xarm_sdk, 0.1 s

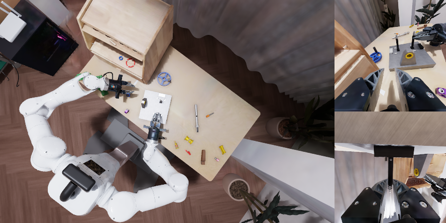R 419 -71 106, 92 40 0, -40 92 -2, 11. L 461 154 125, 42 -72 -55, -90 -38 -19, 25. Camera 429 -148 1280, 4 3 -100, 58 -81 0
right.set_servo_cartesian([418.7, -70.9, 106.1, -105.0, 89.0, -81.6])
right.set_gripper_position(111)
left.set_servo_cartesian([461.0, 153.6, 125.0, -161.1, -54.6, -82.7])
left.set_gripper_position(246)

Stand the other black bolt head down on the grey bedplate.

right.set_servo_cartesian([418.2, -70.1, 105.2, -107.9, 89.1, -84.5])
right.set_gripper_position(238)
left.set_gripper_position(255)
